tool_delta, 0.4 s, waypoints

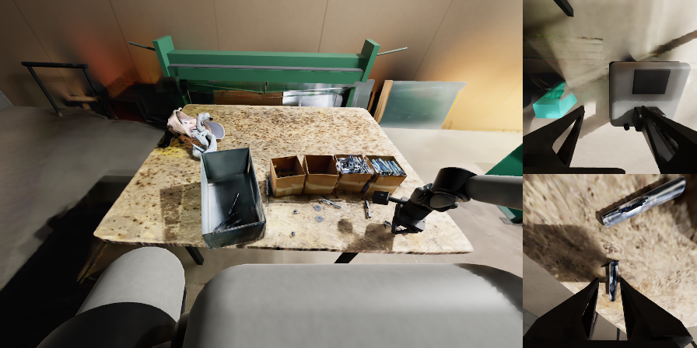R 443 550 296, -2 100 -2, 58 2 81, 33. L -174 905 103, 0 99 14, 100 0 1, 89. Base. Camera 564, 0 71 70, 100 0 0

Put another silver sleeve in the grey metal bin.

R500502502499500500467 L500500500500500500499 B500500500
